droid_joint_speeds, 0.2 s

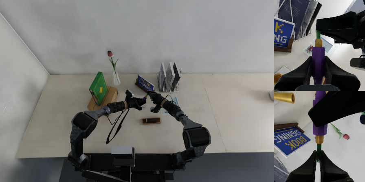R joints 8 92 -42 -53 -37 -86, 405 -131 204, 75 58 -33, -13 61 78, 6. L joints -34 115 -62 55 -42 -63, 364 -87 162, 36 -88 -30, -77 -46 45, 22. Camera -100 -24 1043, 53 -2 -85, -2 -100 1

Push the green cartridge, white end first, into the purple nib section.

[0.04, -0.01, 0.05, 0.11, 0.00, -0.09, 1.00, 0.00, 0.00, 0.00, 0.00, 0.00, 0.00, 1.00]
